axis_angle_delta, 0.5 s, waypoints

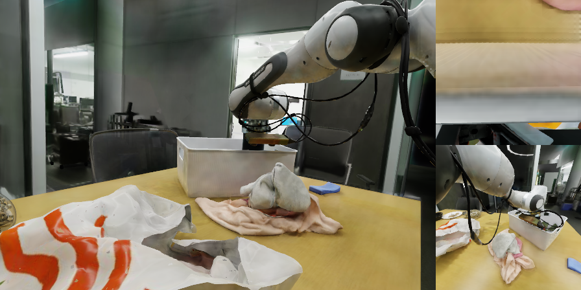R 665 -294 37, -1 1 -100, 51 86 1, 84. Camera 98 476 292, 68 -72 -14, -72 -69 7

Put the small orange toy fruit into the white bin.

position: 0.1 0.4 14.5; rotation: -0.19 0.68 -0.70 0.2; gripper: 8.4
